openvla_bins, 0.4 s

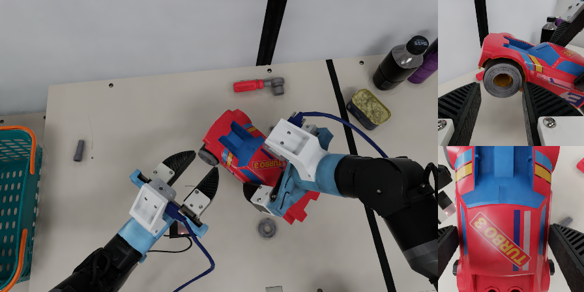R 89 37 572, -47 -2 88, 58 -76 29, 95. L -33 37 573, 61 -68 41, 79 58 -21, 42. Camera 723, -1 -33 -94

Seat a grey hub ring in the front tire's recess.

127 128 128 128 128 128 144 128 128 128 128 127 127 73
